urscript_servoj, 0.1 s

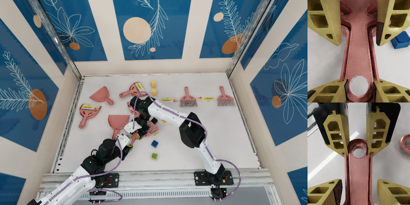R joints 51 130 115 -71 -38 -83, 212 114 100, -45 44 -78, 71 71 -1, 38. L joints -38 27 8 -15 5 4, 177 147 73, 59 -58 -56, -70 -72 0, 23. Camera -140 6 974, 55 0 -84, -2 -100 -1
servoj([0.8840, 2.2722, 2.0078, -1.2320, -0.6696, -1.4440]) # right
rq_move(150) # right
servoj([-0.6600, 0.4656, 0.1442, -0.2688, 0.0925, 0.0725]) # left
rq_move(191) # left

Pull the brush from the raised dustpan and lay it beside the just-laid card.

servoj([0.8835, 2.2675, 2.0093, -1.2351, -0.6676, -1.4388]) # right
rq_move(255) # left
